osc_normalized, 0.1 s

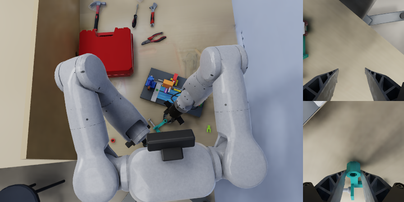R 226 -50 19, -27 46 -84, -87 -49 1, 20. L 149 102 49, 0 0 -100, -62 79 0, 41. Camera 22 50 1057, 30 -3 -95, -10 -99 0

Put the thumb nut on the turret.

[0.000, 0.000, 0.000, 0.000, 0.000, 0.000, 1.00, 0.000, 0.093, -0.011, -0.007, 0.001, 0.028, -0.02]
